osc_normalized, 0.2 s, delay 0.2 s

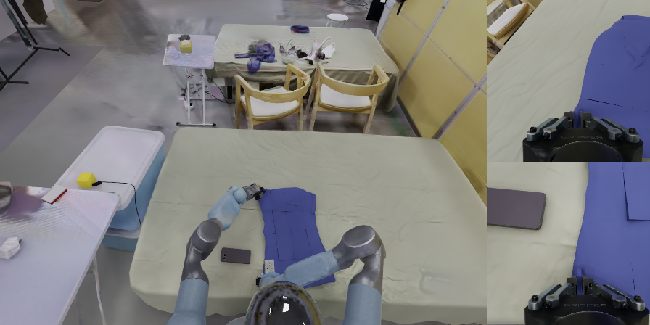R 339 -32 17, 34 2 -94, 5 -100 0, 9. L 818 -40 76, 58 -51 -63, -81 -38 -44, 12. Camera -45 72 1269, 67 1 -74, 3 -100 2

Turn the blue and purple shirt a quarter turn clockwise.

[0.000, 0.000, 0.000, 0.000, 0.000, 0.000, 0.23, -0.004, -0.001, 0.000, 0.000, 0.000, 0.000, 0.22]
